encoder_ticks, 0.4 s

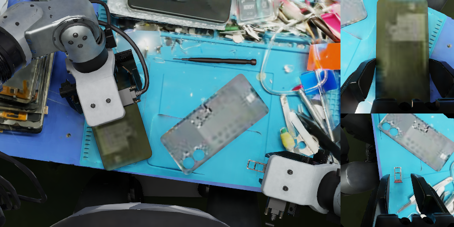R joints 33 -52 -3 -45 -5 19 56, 88 -154 47, 15 52 -84, 96 -27 0, 31. L joints -75 44 -90 26 -10 -41 -75, 180 80 14, -52 -17 -84, -31 95 0, 74. Camera 153 5 697, 2 -2 -100, 2 -100 2
2423,1461,2016,1531,1993,2265,2681,31,1199,2545,1024,2349,1938,1579,1194,74

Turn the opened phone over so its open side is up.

2405,1462,2007,1538,2024,2265,2701,71,1188,2563,1026,2313,1926,1599,1187,63
